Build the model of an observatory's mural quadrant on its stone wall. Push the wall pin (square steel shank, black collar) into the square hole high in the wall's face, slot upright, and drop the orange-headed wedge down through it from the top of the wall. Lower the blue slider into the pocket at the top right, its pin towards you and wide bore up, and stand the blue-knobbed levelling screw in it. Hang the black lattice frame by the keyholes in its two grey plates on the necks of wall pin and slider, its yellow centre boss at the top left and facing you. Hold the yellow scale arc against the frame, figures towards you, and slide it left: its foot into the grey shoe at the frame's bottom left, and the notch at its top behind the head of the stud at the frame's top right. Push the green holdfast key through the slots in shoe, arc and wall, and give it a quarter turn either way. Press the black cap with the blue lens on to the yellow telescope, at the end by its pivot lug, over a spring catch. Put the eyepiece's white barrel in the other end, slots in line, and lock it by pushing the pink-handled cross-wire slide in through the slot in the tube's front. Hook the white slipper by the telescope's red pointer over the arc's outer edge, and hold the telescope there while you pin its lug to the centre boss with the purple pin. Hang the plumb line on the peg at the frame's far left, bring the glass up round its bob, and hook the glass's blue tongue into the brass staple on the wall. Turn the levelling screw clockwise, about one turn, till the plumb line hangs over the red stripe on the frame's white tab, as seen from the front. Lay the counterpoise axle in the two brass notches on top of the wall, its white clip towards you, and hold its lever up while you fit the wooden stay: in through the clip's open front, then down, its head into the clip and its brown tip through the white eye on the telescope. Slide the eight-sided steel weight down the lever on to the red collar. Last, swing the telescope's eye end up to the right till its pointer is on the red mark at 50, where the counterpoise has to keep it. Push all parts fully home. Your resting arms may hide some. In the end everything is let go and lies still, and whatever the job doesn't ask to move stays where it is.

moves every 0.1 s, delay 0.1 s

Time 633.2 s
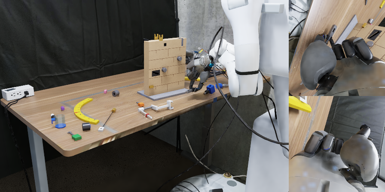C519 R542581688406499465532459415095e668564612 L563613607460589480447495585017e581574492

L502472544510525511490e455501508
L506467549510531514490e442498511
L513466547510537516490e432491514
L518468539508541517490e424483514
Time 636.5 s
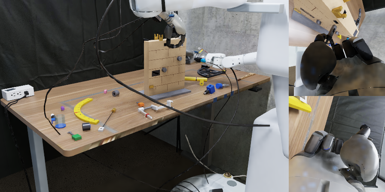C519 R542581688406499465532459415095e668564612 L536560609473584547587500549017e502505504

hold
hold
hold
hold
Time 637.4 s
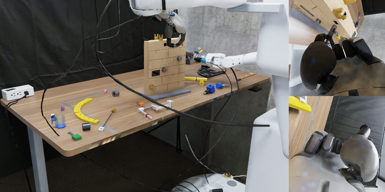C519 R542581688406499465532459415095e668564612 L535560609474586544584497555017e502504503

hold
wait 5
L498500502501500501490
L497501505
L499500504
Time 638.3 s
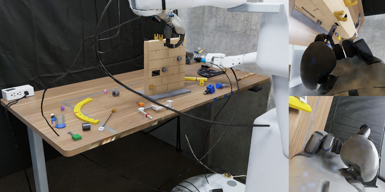C519 R542581688406499465532459415095e668564612 L534561610472585544583498555017e502504503

L500499503
L499499503
L499499503e499493499
L499499503e499492499
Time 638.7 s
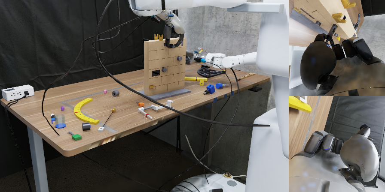C519 R542581688406499465532459415095e668564612 L534561611473585545584498555017e502504504

L497499502
L497499503
L498500503
L498500504
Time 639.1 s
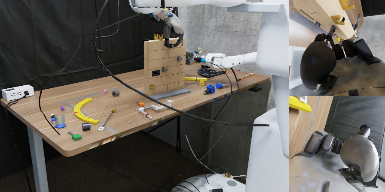C519 R542581688406499465532459415095e668564612 L533561612473585545584498555017e502502505

L497500505
L497500504e500495500
L498500502e500495498
L500500500
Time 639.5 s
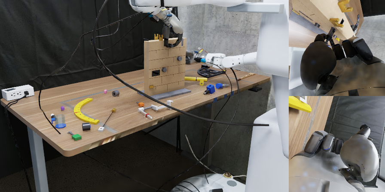C519 R542581688406499465532459415095e668564612 L533561613473585545584498555017e502501506

hold
hold
L498500503
L496500506
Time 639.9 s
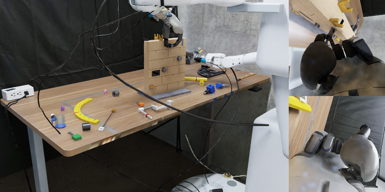C519 R542581688406499465532459415095e668564612 L532561614473585545584498555017e502501507

L494500508
L495500508
L495500508
L495500507
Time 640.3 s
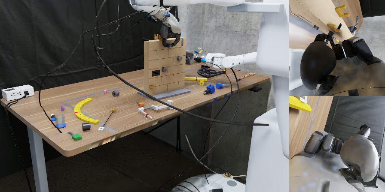C519 R542581688406499465532459415095e668564612 L530561617473585545584498555017e502500509

L496500505e500493503
L497500504e500492501
L497500504
L497500505
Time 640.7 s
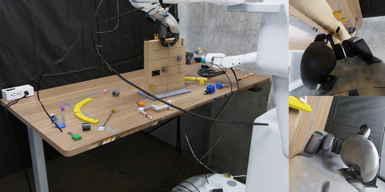C519 R542581688406499465532459415095e668564612 L529561618473585545584498555017e502499511

L497500505
L498500503
L498500502
L498500502
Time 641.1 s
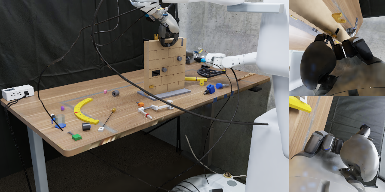C519 R542581688406499465532459415095e668564612 L529561619473586544584498555017e502498512

L498500502
L499500502
L499500502
L498500502
L498500502
L499500502
L499500502
L498500502
L498500502
L499500502
L499500502501499501525
L498500502501499501525
L499500502501499500517
hold
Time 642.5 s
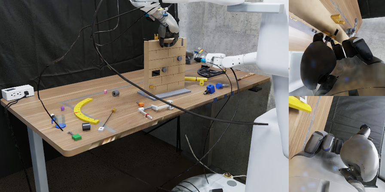C519 R542581688406499465532459415095e668564612 L528561620472585545583498555036e502498512

hold
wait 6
L503488493
L507477486
L506475480502499499500
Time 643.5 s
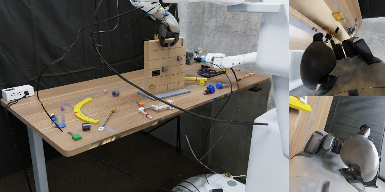C519 R542581688406499465532459415095e668564612 L530557617473585544583497556036e502498508

L504480476504498498500
L499501472506497498500
L495518471508497498500
L495528468507497497500
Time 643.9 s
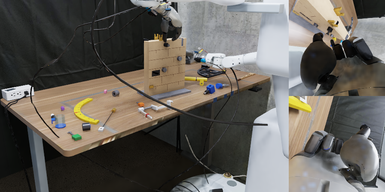C519 R542581688406499465532459415095e668564612 L530555607474581552581490558036e503498494

L498519478504498498500
L497520481503500500500
L494523480504501502500
L492531475504500502500
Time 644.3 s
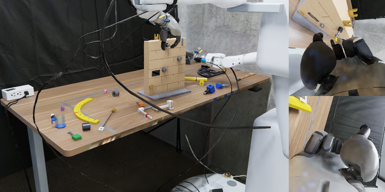C519 R542581688406499465532459415095e668564612 L527563599472577557581486558036e507501480

L497523482
L497524482501500501500
L493526481503501503500
L491533476503501504500
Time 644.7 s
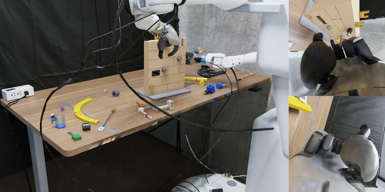C519 R542581688406499465532459415095e668564612 L524572592470573561581486556036e511502472

L496524483
L494523485502500503500
L489527483504500505500
L487538476504500506500e520522479
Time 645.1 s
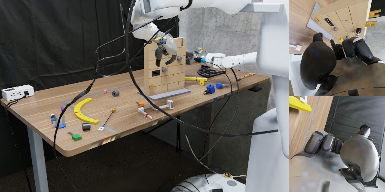C519 R542581688406499465532459415095e668564612 L520580588467569564583489555036e515506467

L490534477503500504500e517517482
L488538475502500505500e516514483
L486541475502500506500
L486541476501499505500
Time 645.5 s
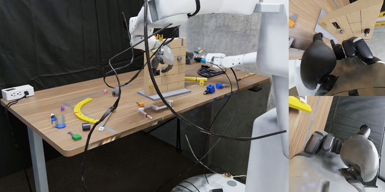C519 R542581688406499465532459415095e668564612 L514592581461562568584493554036e519511463

L492528483
L491524486500500502500
L487526487502500504500
L486532483501499504500e509521493
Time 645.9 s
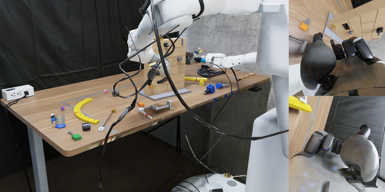C519 R542581688406499465532459415095e668564612 L509602576457559569584498554036e521515460

L492525486e510521493
L493519490500499501500
L492516491
L493516491501500501500
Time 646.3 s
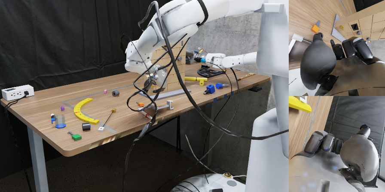C519 R542581688406499465532459415095e668564612 L506608572455557569584500555036e524520459

L496514492500500501500e508515496
L497512493500499501500e509515495
L497508495
L497508495
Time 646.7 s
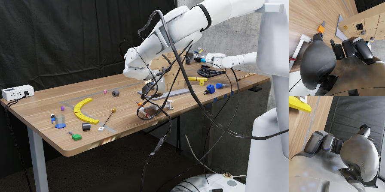C519 R542581688406499465532459415095e668564612 L504613569454556569584501555036e526524458

L497507496500500501500
L498507496
L498507496
L499507496e505509498
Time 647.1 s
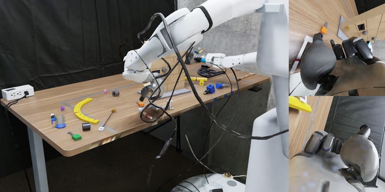C519 R542581688406499465532459415095e668564612 L503615568453555569583502555036e527525457

L500504498e505508499
hold
hold
hold
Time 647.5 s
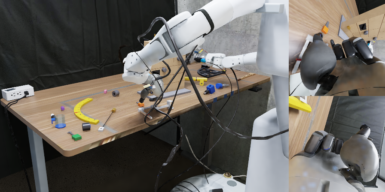C519 R542581688406499465532459415095e668564612 L503616568453555569584502555036e528528458

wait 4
L495507508
L490512515
L490509517501500501500
L490505516
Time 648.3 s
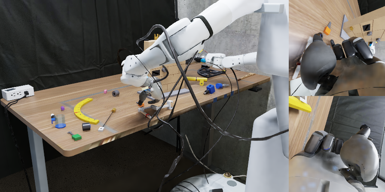C519 R542581688406499465532459415095e668564612 L500620571453556569584502555036e528533461

L492506513
L494505510e493501511
L496503509e492497509
L495503506
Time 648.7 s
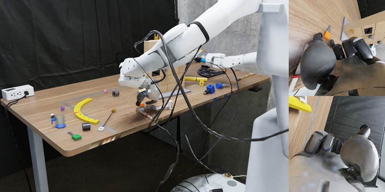C519 R542581688406499465532459415095e668564612 L498622575453555569584502555036e526536465

L495503506
L496503507
L497503506
L498501504e495496504
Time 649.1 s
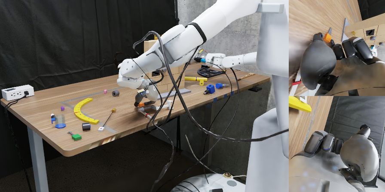C519 R542581688406499465532459415095e668564612 L497624577453555569584502555036e525537467

Le495494502
L499501499500500501484
L501504499500500500484
L501504499500500500473
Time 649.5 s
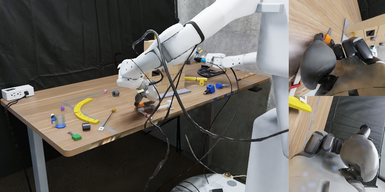C519 R542581688406499465532459415095e668564612 L496624577453555569584502555022e524536468

L501502499500500500479
L501501500500500500483
L501501499500500500483
L501501499500500500483
hold
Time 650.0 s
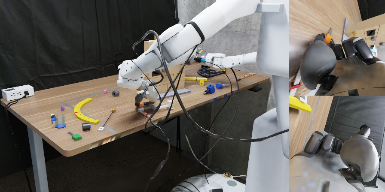C519 R542581688406499465532459415095e668564612 L496624577453555570584502555020e524536467

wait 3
R510504490506497498500 L500490500
R521507479511494496500 L500479500
R521510479510494496500 L499476502
R521512478510494496493 L497474505500498498490
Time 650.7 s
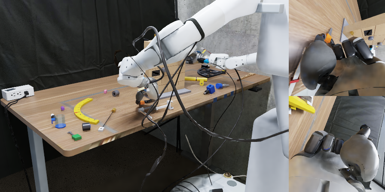C519 R548582682409508460536469412093e674563611 L497618577453556569583501555020e523532466

R522512475511494496493 L498472506500497496490
R522514476510494496500 L497470508501497497490
R521515473510495495496 L496467511500496494490
R521516472511495495500 L498466513499494491490
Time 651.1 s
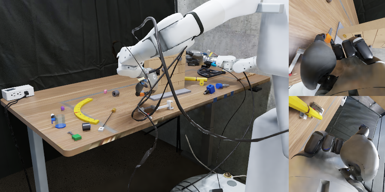C519 R555586673412518455541480411086e680562610 L498610578455561565580496560020e522528465

R522517471511495495500 L495460517500493491490
R520518473511497494500 L495459518501493491490
R518518472511497493500 L495459517501492491490
R516516473510497494500 L495460516501493492490
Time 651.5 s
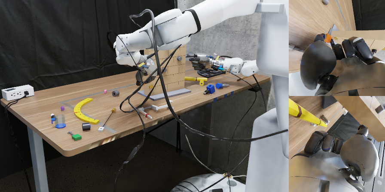C519 R563593660418535455546492411084e689560608 L497595584458569559570484569020e519524467

R515514477510498493493 L495460516501493492490
R513514478511498492493 L495459517501492491490
R512512480510498492500 L497462516501493491490
R511511481509499492500 L497462516502493491490e497508509
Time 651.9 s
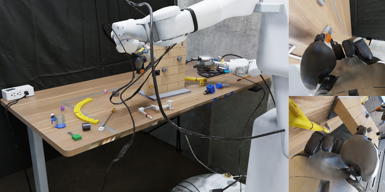C519 R568599652424550459548500412076e697556606 L497582589463576554560475576020e518524469

R511510481510499491500 L496460516502491490490e498510510
R509508483509498492500 L496462516502492491490
R509507484509498491495 L496463515502492491490
R509507485511499489495 L497461515502491490490
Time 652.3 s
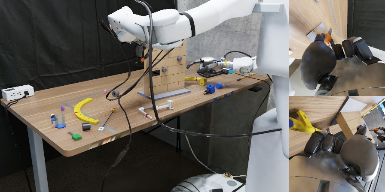C519 R571602646431563464550505413073e703552605 L497571594468580550547468582020e517526472

R508505486509499491500 L498466513502493492490
R508504485508498491500 L499466513502492491490
R510505484510498488500 L501464515501489489490
R507502488508498491500 L500471512501492492490
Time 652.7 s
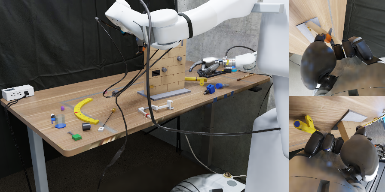C519 R574605641443578473553509415070e709546606 L498559598474585546530462587020e516526474

R508501486507498491496 L503472512501492492490
R511504484510498487500 L505468515500489489490
R507502486507498491500 L504476510500493493490
R507501484506497490500 L506478510499493493490e500503503
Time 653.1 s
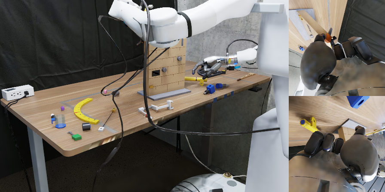C519 R577605636454587481556511418066e713539607 L500549603480588543515459590020e515525474

R512503484508497485500 L510474514498489488490e500504504
R513498479508497483494 L515468518499488486490
R514497477507498482494 L516471517497488487490
R515494475506498482491 L519474518496489487490
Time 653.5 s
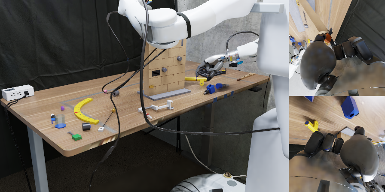C519 R583607630478597491560506420059e715534610 L504540608491593535491464593020e515526476

R515492474505497482493 L521476518496490487490
R507493483503498490500e497503503 L521478518495490487490
R499495493e501508494 L521480518495490486490
R500500498 L522482519495491486490
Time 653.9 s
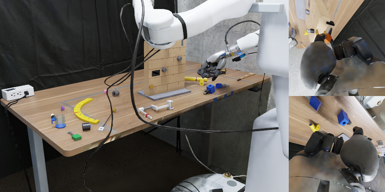C519 R586604624493600495562501422051e714532613 L512534614505597526470477593019e513527483

L522485518494491486490
L521489517494491486490
L520492517495492485490
Re502506492 L518499515495492485490
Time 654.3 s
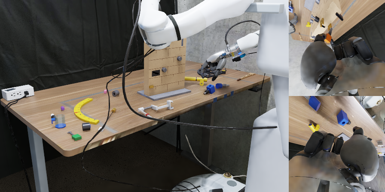C519 R586605623493600495562501422051e714533612 L519532620523596517454495589019e511529493

Re502507491 L514504512495493486490
L510503508497496491490
L504504506499497494490
L501506504499497494490
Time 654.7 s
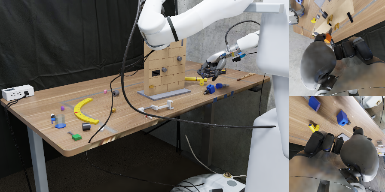C519 R587605623493600495562500422051e715534610 L523534624535592514448507585019e510531500

L501507503499497494490
L501507503499498495490
L501506503500498496490
L500505503500498496490
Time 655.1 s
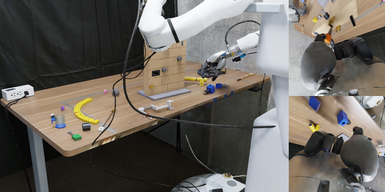C519 R587605623493600495562500422051e715534610 L523538624542590514445513583019e511533500

L500505502499498495490
Re501504495 L499503502500498497490
Re501504495
L500498501
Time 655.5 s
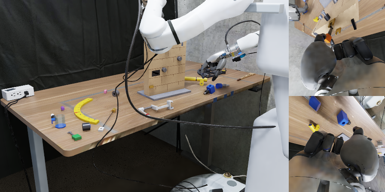C519 R587605623493600495562500422051e715535609 L523540625545588513445516582019e512534501

L500497502
L500497502
L500497501
L500498500
L499498500
hold
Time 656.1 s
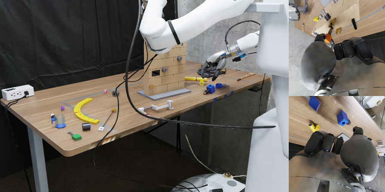C519 R587605623493600495562500422051e715535609 L524539625545588514444515582019e512534501

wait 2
L500499501499497498490
L501498501498494496490
L503499501498496497490
L504500500
